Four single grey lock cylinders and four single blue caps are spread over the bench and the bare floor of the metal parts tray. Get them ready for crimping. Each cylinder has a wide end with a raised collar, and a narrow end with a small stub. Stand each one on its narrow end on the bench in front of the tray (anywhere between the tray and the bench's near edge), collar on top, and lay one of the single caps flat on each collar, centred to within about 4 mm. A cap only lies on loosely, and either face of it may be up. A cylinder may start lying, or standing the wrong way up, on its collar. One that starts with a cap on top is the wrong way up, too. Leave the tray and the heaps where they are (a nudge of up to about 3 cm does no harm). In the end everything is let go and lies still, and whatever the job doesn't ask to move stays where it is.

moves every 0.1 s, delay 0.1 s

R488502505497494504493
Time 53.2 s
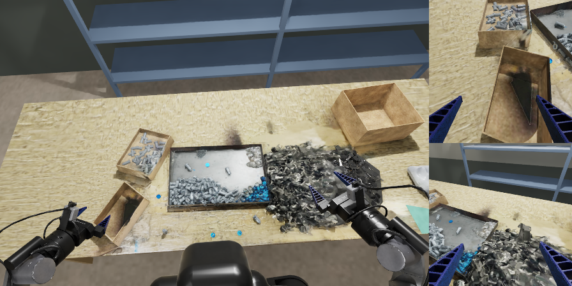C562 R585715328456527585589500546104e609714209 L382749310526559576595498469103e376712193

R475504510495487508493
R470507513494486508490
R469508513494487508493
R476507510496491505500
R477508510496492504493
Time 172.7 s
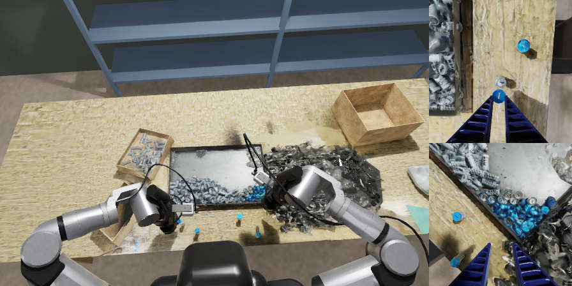C562 R541754322468593519565507575031e606685265 L458766302528596502508499400017e391672268

L504502500
L504503501
L503504501
L503504500
L503504500
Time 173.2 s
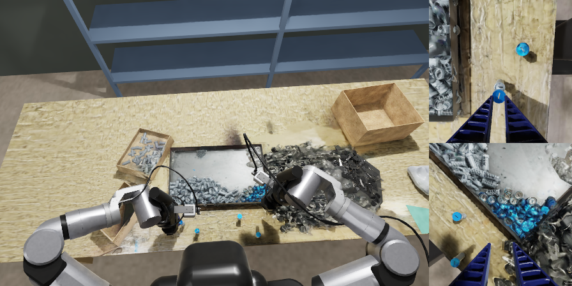C562 R541754322468593519565507575031e606685265 L459768302528596502508500400017e391672269

L503502500
L503500500
L502499501
L502499501
L502499501
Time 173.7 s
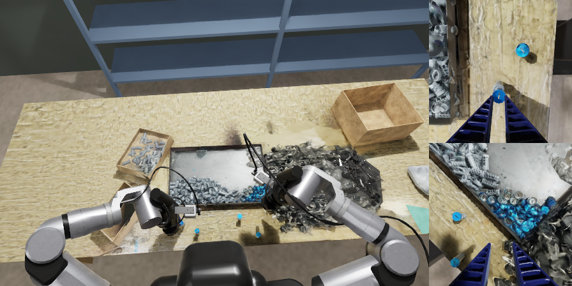C562 R541754322468593519565507575031e606685265 L460769302528596502508500400017e392673269

L502498501
L502498501
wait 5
L501503500
L501506500
L501506500500501500500
L500506499
L500506500
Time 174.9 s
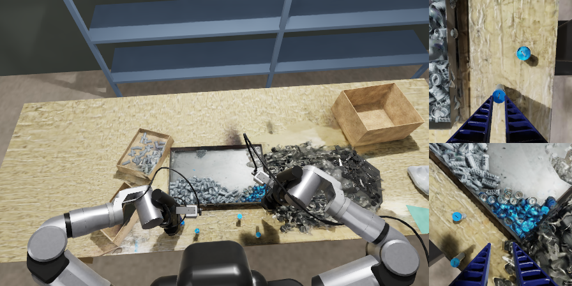C562 R541754322468593519565507575031e606685265 L461770302528596502507501400017e393673270

L500506500
L499506500
L499504500500500500514
L499502500500499500514
L499501500500499500509
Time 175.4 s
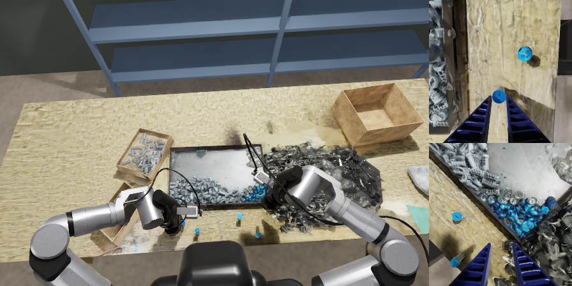C562 R541754322468593519565507575031e606685265 L461772302528596503507501400030e393673271

L499501499
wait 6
L499494500
L498488500
L498480500
L498477501
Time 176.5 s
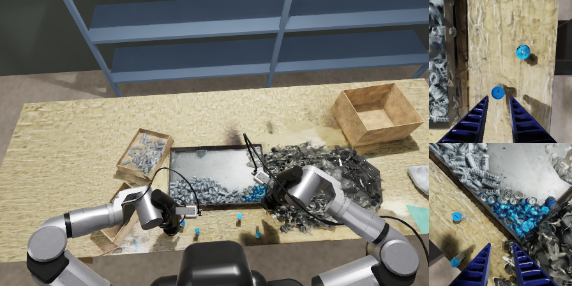C562 R541754322468593519565507575031e606685265 L460768301528596502507500400030e392672268

L495471502500501499519
L492466503500500499519
L489462504500499499510
L487461503
L482464503500500499500
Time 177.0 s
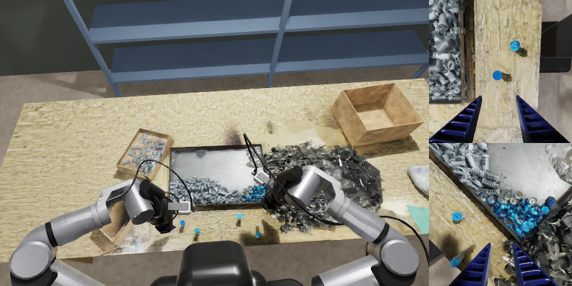C562 R541754322468593519565507575031e606685265 L455752301529596500507498400049e388670262

L479466502499500498500
L487480502
L497493503
hold
hold
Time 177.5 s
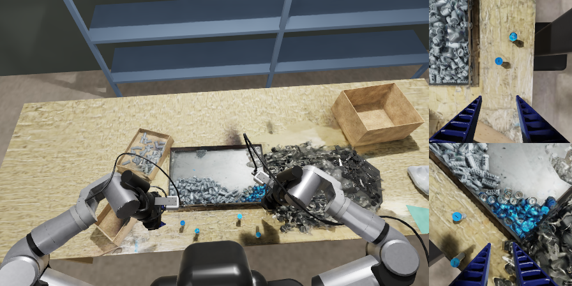C562 R541754322468593519565507575031e606685265 L449743301530595500507497400049e384670256

hold
hold
hold
hold
hold
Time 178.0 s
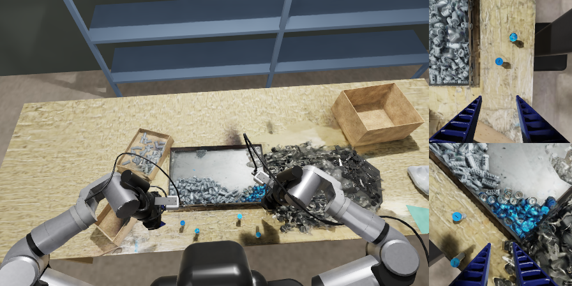C562 R541754322468593519565507575031e606685265 L449743302530595500507497400049e384670256

hold
hold
hold
hold
hold
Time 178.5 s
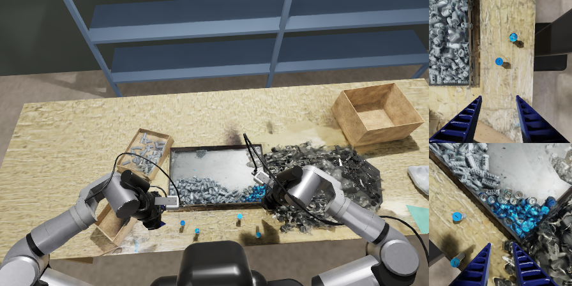C562 R541754322468593519565507575031e606685265 L449743302530595500507497400049e384670256

done
